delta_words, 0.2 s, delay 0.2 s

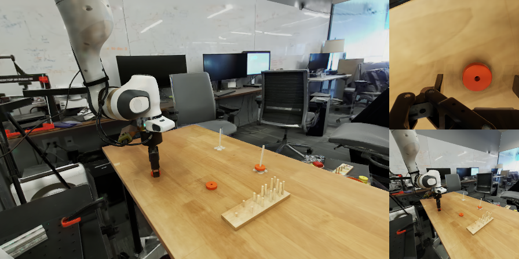R -165 357 638, 0 100 0, -25 0 97, 84. Camera 371, -2 30 95, 100 6 0

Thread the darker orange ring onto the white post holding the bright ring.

R up 1 near 2 tipaway 0 close 39
